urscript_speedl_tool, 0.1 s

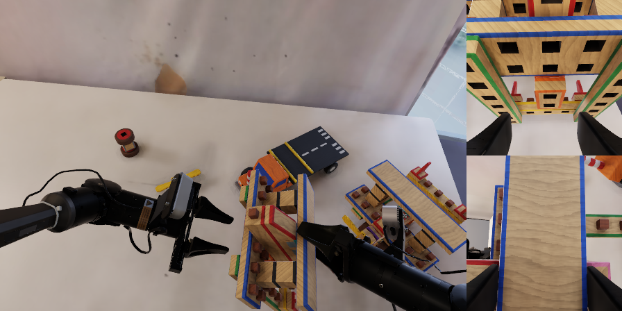R 131 495 205, -71 36 60, 42 91 -6, 63. L -18 537 232, 93 34 -12, -14 2 -99, 52. Camera 733, 0 79 61, 100 0 0

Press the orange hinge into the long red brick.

speedl(in_tool([0.000, 0.000, 0.000, 0.00, 0.00, 0.00]), a=5) # right
rq_move(197) # right
speedl(in_tool([0.000, 0.000, 0.000, 0.00, 0.00, 0.00]), a=5) # left
rq_move(122) # left
